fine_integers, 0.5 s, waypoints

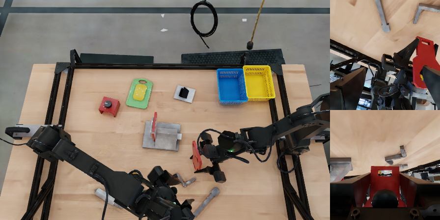R -78 -98 59, -25 78 -57, -97 -23 11, 50. L -188 -49 183, 23 -64 -73, 81 54 -22, 64. Camera -297 2 1028, 41 1 -91, 1 -100 -1
-7779,-9780,5863,-18514,15440,10730,4993,-18840,-4932,18263,10923,22678,-7002,6375

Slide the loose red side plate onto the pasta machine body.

1821,-13819,3131,-15484,17198,7929,800,-18846,-4930,18267,10889,22740,-6971,6502
